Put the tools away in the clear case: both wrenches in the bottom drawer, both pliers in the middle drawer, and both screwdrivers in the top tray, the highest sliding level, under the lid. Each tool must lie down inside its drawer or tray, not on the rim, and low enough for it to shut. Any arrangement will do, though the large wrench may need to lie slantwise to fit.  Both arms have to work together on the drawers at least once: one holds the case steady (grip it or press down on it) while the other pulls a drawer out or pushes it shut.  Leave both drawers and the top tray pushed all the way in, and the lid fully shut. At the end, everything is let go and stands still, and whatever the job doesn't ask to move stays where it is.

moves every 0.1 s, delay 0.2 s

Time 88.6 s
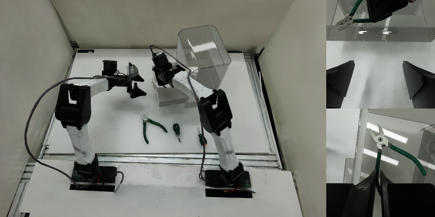C561 R492705404478574563594498535006 L470705395593532518520498402087

R503514505
R503513504
R503510504
R503509503
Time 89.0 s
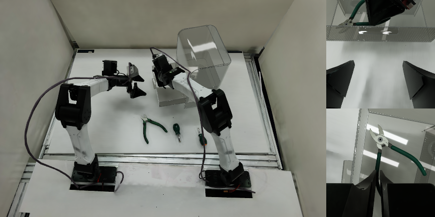C561 R491707405478573565594498535006 L470705395593532518520498402087

R503510503
R504510502
R504510502
R503508501
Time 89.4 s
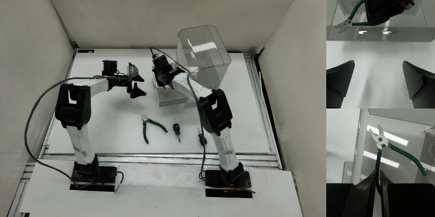C561 R491707405477572565594498535006 L470705395593532518520498402087

R502506502
R502504502
R502504502
R503504501
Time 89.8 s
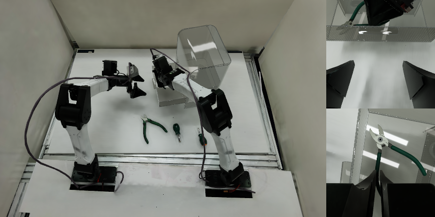C561 R491708405477572565594498535006 L470705395593532518520497402087

R502503501
hold
hold
hold
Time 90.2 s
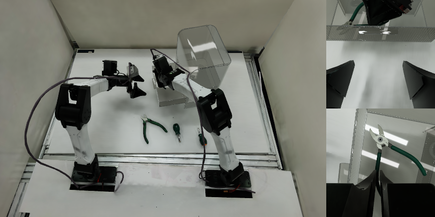C561 R492709406477572565594498535006 L470705395593532518520497402087

R501500499500500500518
R501500499500500500518
R501500499500500500517
hold
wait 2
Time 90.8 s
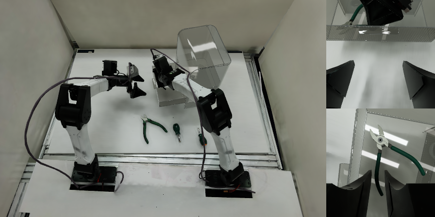C561 R492709406477572565594498535023 L470705395593532518520497402087

hold
R501485493499500499500
R503471486498500499500
R500449484499499499500
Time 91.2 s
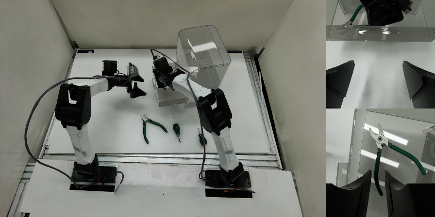C561 R492710406478573565594498534023 L470705395593532518520497402087

R497427482500499500500
R501425475504498503500
R508432464506497505500
R519457446504496503500
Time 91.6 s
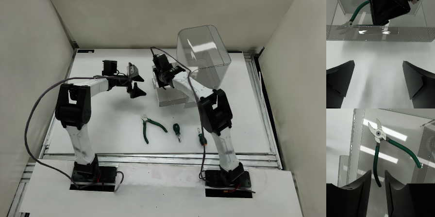C561 R493704404479575563594497535023 L470705395593532518520497402087

R523476441503495502500
R520486443503494502500
R517489446503494503500
R507488444504492505500
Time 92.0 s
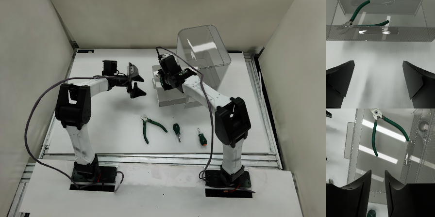C561 R501694388478574563593497536023 L470705395593532518520497402087

R499488440506491506500
R477496441506490507524
R459504445505490507524
R441512461505492506536
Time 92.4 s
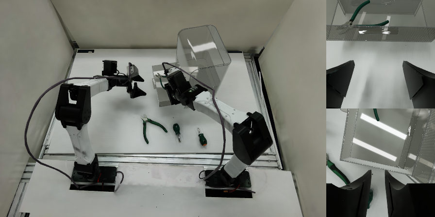C561 R507695372475574562591497540023 L470705395593532518520497402087

R434519472503495505520
R431523483503497505535
R429527487502497505522
R443524493503499505516
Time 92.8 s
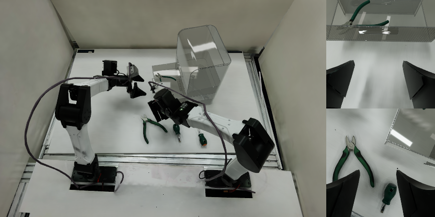C561 R493699356464571560585498553064 L470705395593532518520497402087

R456519497504501506500
R473507502504503506500
R483498505503504506500
R488492504502503505500
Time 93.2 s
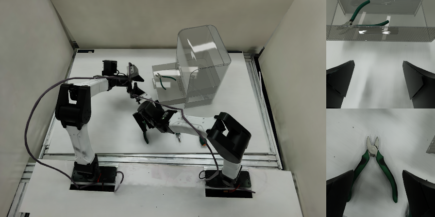C561 R477714351462573557582497558086 L470705395593532518520497402087

R490491502502502504500
R491492501501502503500
R492492501501502503500
R492493501501501503500
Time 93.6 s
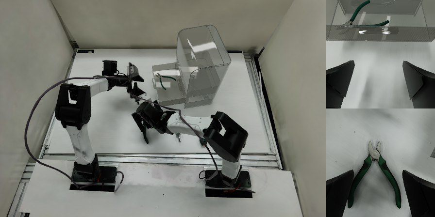C561 R475714352462571559583498556086 L470705395593532518520497402087

R493494500
R496497500
R498499500
hold
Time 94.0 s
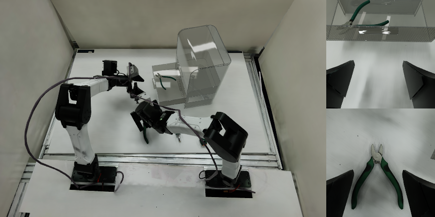C561 R473713352461570560583499555086 L470705395593532518520497402087

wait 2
R498510500501499500500
R497519500501499501500
R499527499
R504535497500499499500
